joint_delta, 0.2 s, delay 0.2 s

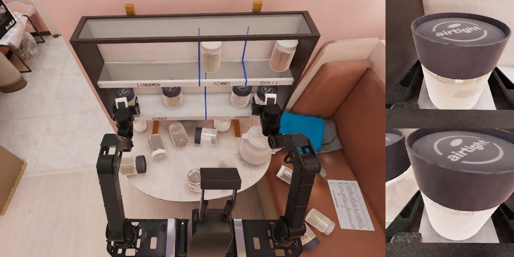R joints 9 109 -54 -52 -14 2, 523 -294 520, 98 -11 -15, -11 -99 1, 85. L joints 0 116 -54 -63 9 -3, 540 342 530, 99 16 -3, 16 -99 -1, 84. Camera -173 23 1320, 57 1 -82, -1 -100 -3

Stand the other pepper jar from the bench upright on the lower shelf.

R494537445510504499459 L502538444514493499460
